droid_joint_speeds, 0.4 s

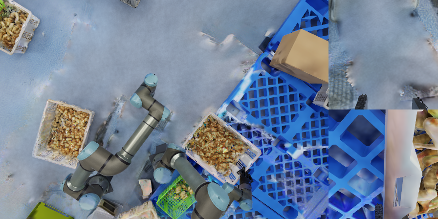R joints -50 -63 117 -150 -62 -81, -254 -797 309, 24 -42 -88, 85 53 -2, 16. L joints 33 -32 41 -71 -99 3, 458 -298 345, -39 32 -87, 81 56 -15, 48. Camera 549 -442 1749, -13 3 -99, -34 -94 1

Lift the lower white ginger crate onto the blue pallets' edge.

[-0.01, 0.03, -0.08, 0.06, 0.00, 0.01, 1.00, 0.00, 0.00, 0.00, 0.00, 0.00, 0.00, 0.45]
